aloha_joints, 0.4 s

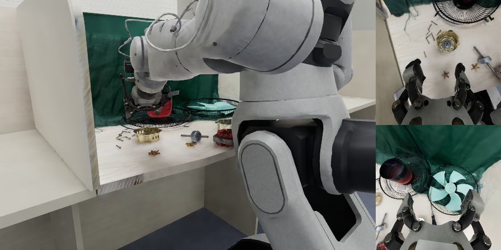R joints -88 -73 90 -127 -74 1 63, 461 -243 218, 82 13 -56, 17 -99 2, 120. L joints 129 -72 -90 -136 78 -7 -39, 284 221 124, 70 -22 -68, -33 -95 -2, 77. Camera -380 590 298, 74 -61 -27, -63 -77 1
[2.248, -1.261, -1.572, -2.370, 1.362, -0.124, -0.687, 0.64, -1.543, -1.280, 1.578, -2.212, -1.284, 0.009, 1.104, 1.00]

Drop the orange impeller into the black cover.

[2.145, -1.223, -1.479, -2.285, 1.363, -0.145, -0.940, 0.43, -1.543, -1.280, 1.578, -2.212, -1.284, 0.009, 1.104, 1.00]
